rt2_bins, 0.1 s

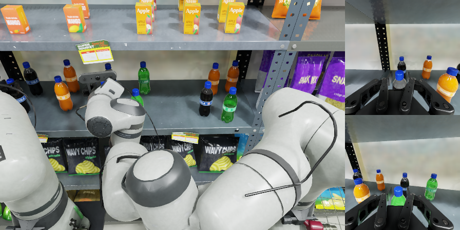R 516 243 156, 97 16 -18, 16 -99 -1, 50. L 526 608 153, 98 -2 -18, -2 -100 0, 49. Camera -328 13 690, 76 -5 -64, -5 -100 2

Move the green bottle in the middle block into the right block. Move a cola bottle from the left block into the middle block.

0 130 128 128 128 128 128 110 130 128 128 128 128 128 110
